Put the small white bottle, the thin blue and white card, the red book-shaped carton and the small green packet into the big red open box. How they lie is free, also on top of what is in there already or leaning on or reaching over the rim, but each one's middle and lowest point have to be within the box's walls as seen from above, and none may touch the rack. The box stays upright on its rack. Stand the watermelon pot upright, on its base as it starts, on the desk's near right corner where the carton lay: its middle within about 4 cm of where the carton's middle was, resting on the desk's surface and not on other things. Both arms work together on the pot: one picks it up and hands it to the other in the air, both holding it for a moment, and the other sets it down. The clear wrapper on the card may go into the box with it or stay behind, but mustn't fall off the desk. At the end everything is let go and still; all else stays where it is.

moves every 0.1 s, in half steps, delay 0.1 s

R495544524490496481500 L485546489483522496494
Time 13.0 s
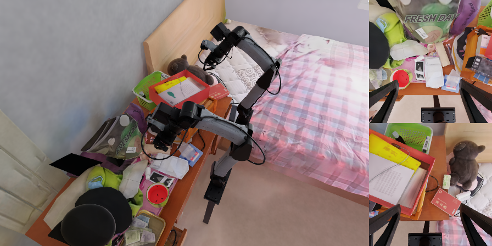C553 R527706502453586521543501590098 L471708382457588519542501591098

R492586547478490459500 L470592476468544492494
R489616566469486448491 L460630467456564488473
R483618572470484450491 L459640459453574487476
R485606572472486460487 L461638458453582492466
R485596572476488469491 L462634457456586495477
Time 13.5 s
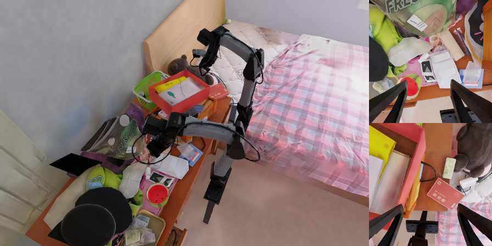C553 R525730513485599497541509591086 L463731377467594512569516571058

R486600575479496470488 L467636458459588496475
R488606575479502470491 L469638457461590495485
R488608575486508471492 L472640460463588494493
R489610576491514473495 L474640463465586495500
R490610578500520474500 L489594474475562493500
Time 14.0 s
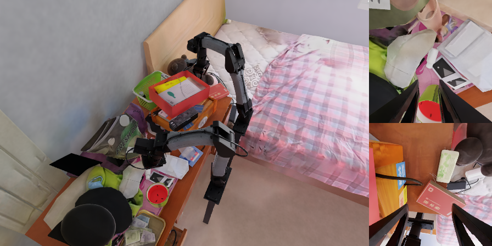C553 R522756526508597479546515587070 L453760370471595505593527523033

R489614581504524474500 L506548484486538493500
R493572560507520482500 L503512492493520499500
R498532538509512490500 L502504495498510501500
R497498525510506498500 L502504495498506501500
R494488522510504502500 L504504494
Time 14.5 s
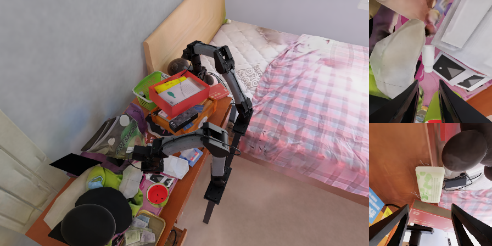C553 R521771534518596477556510583070 L453766369474597504596526507033

R495490519508502503500 L503502497
R496492517508502503500
R497494514
R499496509
R498496505
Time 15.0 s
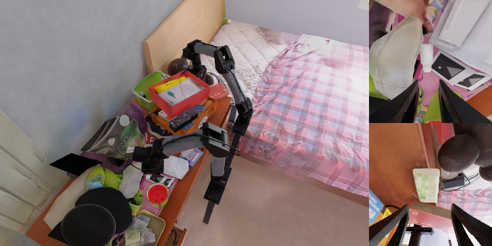C553 R521770536517596479556508582070 L454766368475597504597525505033

hold
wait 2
R496522491503498492500 L490518498
R493544479505498485500 L481536495
R498558475501498482500 L481558497
R501566467497496482500 L489576500501500491500
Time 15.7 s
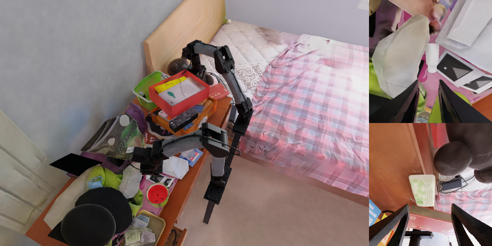C553 R520772537518597484557503582070 L450767368470595504595530506033

R504568474496496484500 L499576503500502489500
R510568476495498487500 L501562502500502489500
R510550476493498490500 L503542503501502491500
R509534475492498490500 L505528502501500493500
R506524478492496492500 L505520502
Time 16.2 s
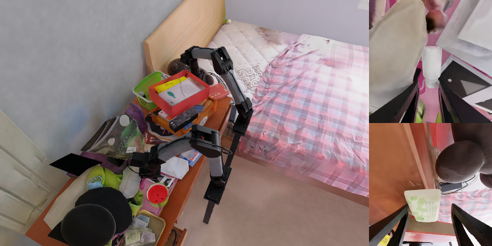C553 R520780536522596485557500582070 L448777368472596504596528506033

R504524479492496492500 L505518502
R506524478492496492463 L505518502500500494467
R506524478492496492463 L505516502500500494467
R505520481493496494483 L503514503500500496483
R504518483493498494494 L503514503500500496484
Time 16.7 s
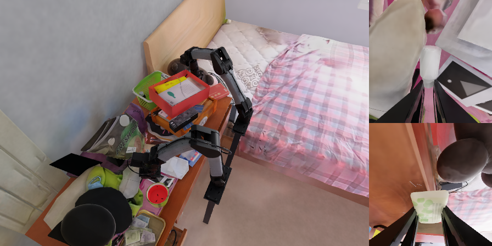C553 R520781535523596485557499582039 L448778368472596504596527506018

R505516485494498496494 L503514503500500496484
R503516488494500496494 L503514503
R507500497494500496504 L509494496
R512484508493500499500 L513474490
R517462525490500508500 L518438490
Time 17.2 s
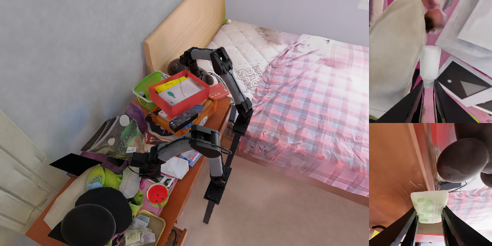C553 R520781535525596485556498583039 L449777367474596504596526506017

R522440541491500519500 L519404494
R512444543496502521500 L495406498500502511490
R500454537502500521500 L470420502500502522490
R493466518502498514500 L475448502501502517490
R488468512503498512500 L486462502500502511490
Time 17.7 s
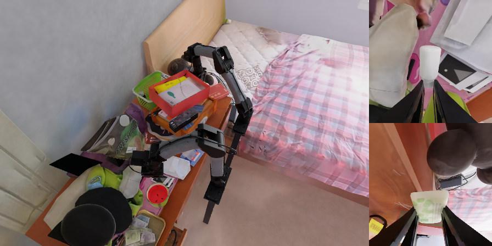C553 R524778539522595479556505582039 L454770366479598503598521507017

R488468514503500512500 L486462502500502511490
R488468514505500511500 L483462501500502511490
R492474512504500509500 L483464501500502511490
R496480506503500507500 L489476500501502508490
R499480507502500506500 L496488502
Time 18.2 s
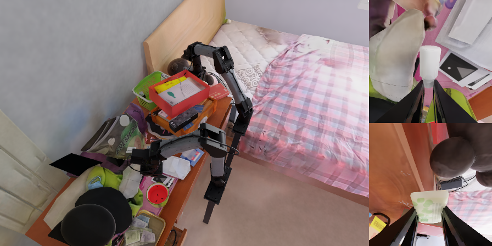C553 R522776539519596479555507583039 L452766366475597504597525506017

R500482506
R500484506
R502488504
R499490503
R501494502
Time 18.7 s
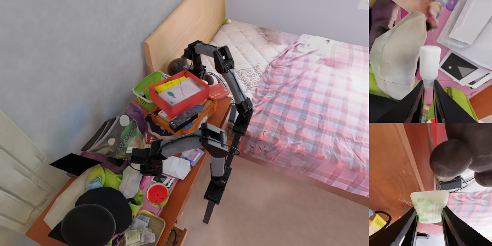C553 R522774540517596480555507583039 L452766367474597504597525505017

hold
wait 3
R494458481507504501500 L511468537503518501490
R486414462513506505500 L520436574505536502490
R485378448519510509500 L518408605510544509490
R477372436523510512500 L511400623514546513490
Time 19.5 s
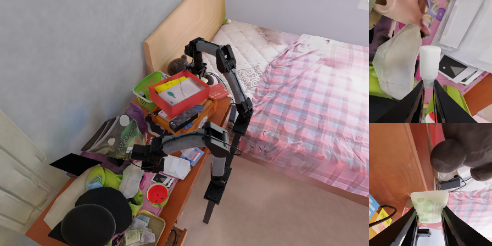C553 R522761538512598487557504582039 L455757374476597509597524494017

R479384431521510515500 L510406626516538513490
R483398429519512514500 L512414627518530512490
R482400427519514518500 L511416630521522513490
R482400425518514523500 L514414631523516512490
R480402422515516526500 L512414632524510511490
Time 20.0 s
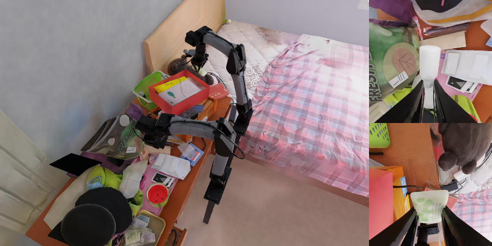C553 R517733525494600506560499580039 L457737400470592526589537474017

R478406418512518529500 L512416632526506511490
R468424403504524531500 L513424633525504509490
R459440392496528532500 L513436633524504505490
R452498390484530518500 L510450637518506507490
R446550397476530504500 L506460638515510511490
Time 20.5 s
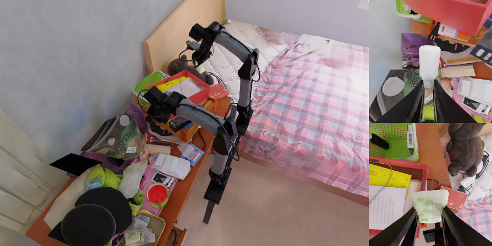C553 R512713505471595515566508575039 L460717427462581545581552473017

R457582429470524486500 L503472642506516519490
R471586458469518478500 L503480642496522528490
R481580480472512475500 L505500646485528537490
R486586482470504469500 L504512648476532547490
R488568488477502477500 L500534634471532549490
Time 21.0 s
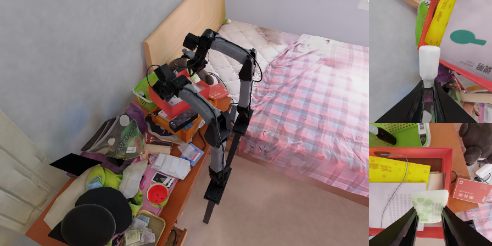C553 R507723496480598502573514567039 L464708458458571556561568460017

R488546492485502485500 L496548619466528549490
R491530495492502490500 L486560575472516536490
R492526497494502492500 L480564545480506524490
R491526499495502493500 L477566523486500513490
R491526499496502491500 L480582515486498504490
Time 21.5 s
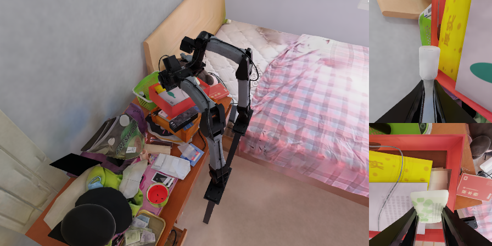C553 R506726495483598497573514567039 L463712475450565557539575447017

R495524498496502491500 L489582509487498499490
R496518500498502494500 L494572507486498497490
R496516502 L498558505488498498490
R498516501 L496550506488498498490
R498514501 L498552505488498498490
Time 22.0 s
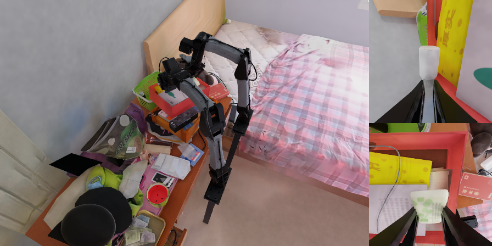C553 R506727495485599496574514566039 L463716476450566556538575446017

R498512501 L498550505490498498490
R500512500 L497544503490496498490
R500510500 L496530502493498499490
R500510500 L500512500
R500510500
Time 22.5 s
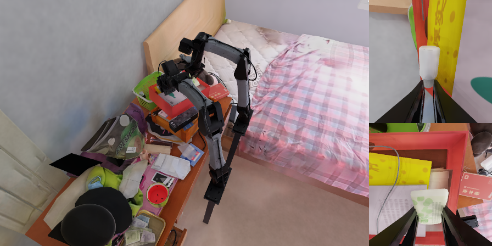C553 R506728495485599496574514566039 L461723475450569551539572442017

R500510500 L503496501
R500508500 L503494503
R500508500 L503494503
R500508500 L503494503
R500508500 L501494502
R500508500 L500494500
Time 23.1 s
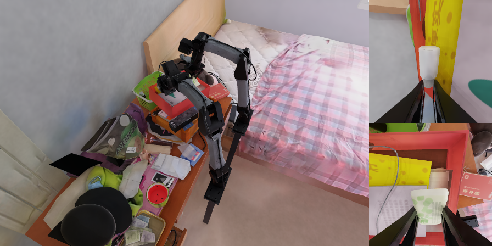C553 R506728495485599496574514565039 L462723476450570551539571442017

R500508500 L500494500
R500508500 L500494500
R500508500 L500494500
R500508500 L500494500
R500508500499498498514 L500494500502500499516
R502506499499498498514 L500494500502500499516
R500502500500498500509 L500494500503500501513
R500484500502498506500 L497494499
R500484500502498506500 L499496498
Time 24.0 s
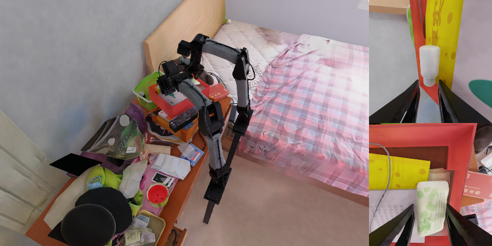C553 R506731495489599494575512565051 L462723476449569552539572443031

R500484500502498506500
R509454496516500517500 L515464483
R517426495527502528500 L528432469
R562420513528490525500 L531404446515484489500
R599434539526480515500 L525378435534468483500
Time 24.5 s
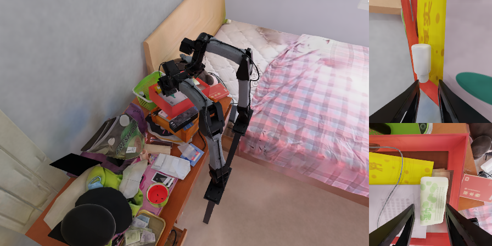C553 R508722494477597502572516567052 L465720471452573548542568440031

R620486562506480504500 L517396417549446466500
R629528569488480497500 L509428409554432453500
R624566556466484497500 L504474401553422441500
R612580539452488505500 L506512402549420431500
R601586529445494519506 L509536407546418429492
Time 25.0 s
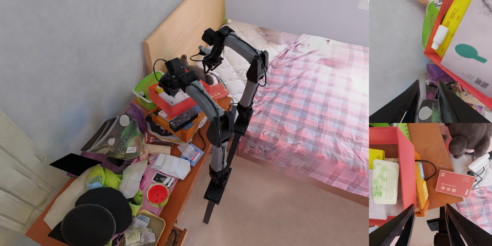C553 R535728510477597494573521565052 L467705453449570550573566483031

R593590526442502531506 L509542409545418427492
R584598525440510543505 L512548410545416427492
R581600522443518555500 L515552413544414429495
R577594524454530567500 L521558417541412428493
R576592531466540575500 L522562419540412429495
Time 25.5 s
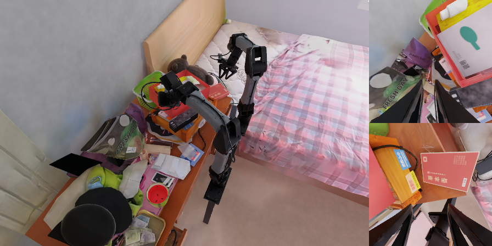C553 R557747517457583465575555538059 L468713435455578543588533534019

R576588537487550582500 L523568421536410431494
R576588542500560582500 L524572423534410431500
R543550530508542560500 L529576425532408432495
R510516519511520537500 L529578425531408435500
R488492514514504518500 L536586426526406437500
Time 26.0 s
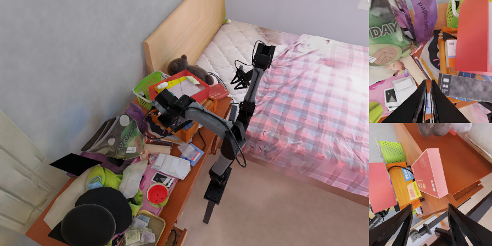C553 R574766522416551480551586506059 L472729416467588535554487583008

R490492508507504512500 L541592428523406436500
R493496505504502509500 L553604434514414440492
R494496502501502508500 L559612438505424446492
R496498500498502505500 L565616453490460461500
L564616462478492474500
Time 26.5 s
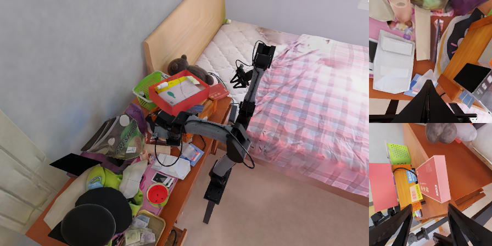C553 R573765524414548483547588510059 L482751401485596526501474597000

L557600476467532490500
L550584485460560502500
L528552490470552506500
L513534486479532502500
L502518484487514501500
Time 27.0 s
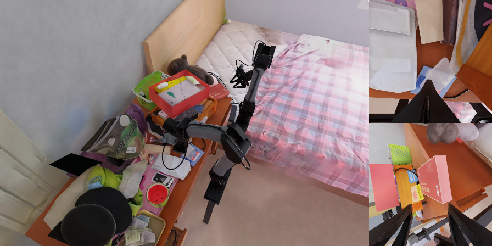C553 R573765523413547482546588509059 L490764400491599513522489597000

L503516488490508498500
L505516491492504497500
L505516491492502497500
L506514493494502496500
L503508497
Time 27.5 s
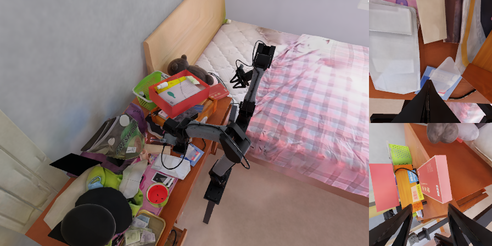C553 R573765523413547482546588509059 L490766399492599510525492597000

L502504499
hold
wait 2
L493526509502500490500
L484554520507502482500
L483568522509502479500
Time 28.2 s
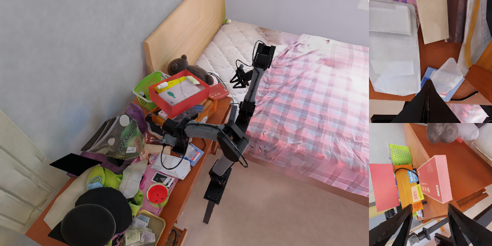C553 R573765523413547482546588508059 L489770400495600509526493596000

L488564518511502480500
L497552512510500487500
L500546506507500491500
L503526503506498493500
L503510501505498496500
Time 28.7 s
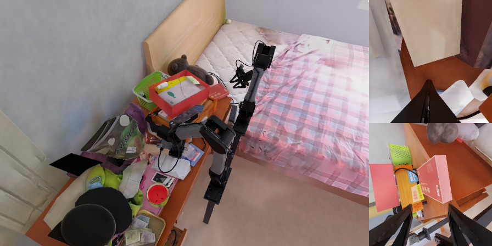C553 R573765523413547482546588508059 L487782402503599511527489596000

L501502502505498496500
hold
hold
L501502502506498498500
L501502502505496496500
L503502501505496496500
L501502502505496496500
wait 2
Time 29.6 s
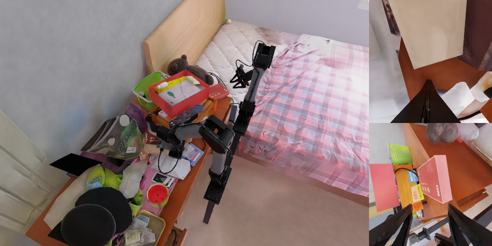C553 R573765523413547482546588508059 L487782402504599512526487596000

hold
hold
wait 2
L517504493
L529504486
L543504479
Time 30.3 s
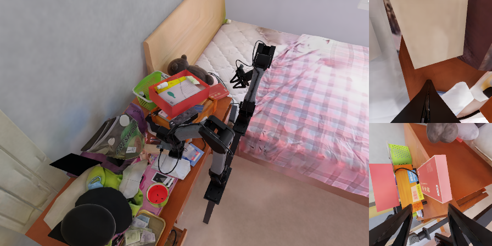C553 R573765523414547482546588508059 L487782402502599514526486596000

L556504474
L562504472496500495500
L561504470494500496500
L563504469494500496500
L563504469494500496500
